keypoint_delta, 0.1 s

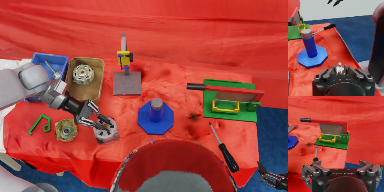R 401 967 285, -13 58 81, 99 3 14, 102. L -120 1009 409, 77 58 -27, -33 0 -94, 21. Camera 1107, 0 89 46, 100 0 0

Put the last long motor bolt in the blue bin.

L518514494498500494501500502
